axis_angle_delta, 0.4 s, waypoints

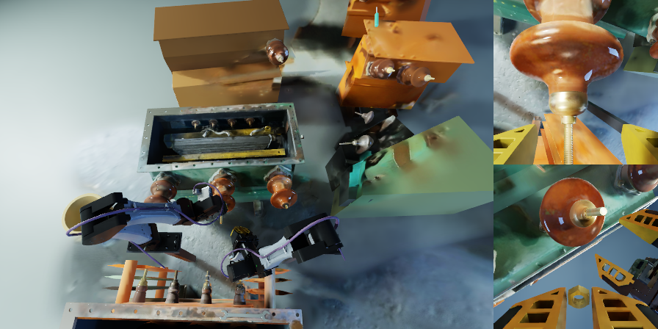R 47 -13 809, 80 42 -43, -16 84 52, 14. L 137 81 789, 37 -31 -88, 22 -89 41, 57. Camera -145 -42 1767, 45 0 -89, 1 -100 1

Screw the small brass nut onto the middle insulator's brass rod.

right position: 0.1 1.9 -1.9; rotation: -0.96 -0.28 -0.07 15.8; gripper: 0.0
left position: -1.4 8.4 0.7; rotation: 0.92 0.38 0.07 3.1; gripper: 5.7
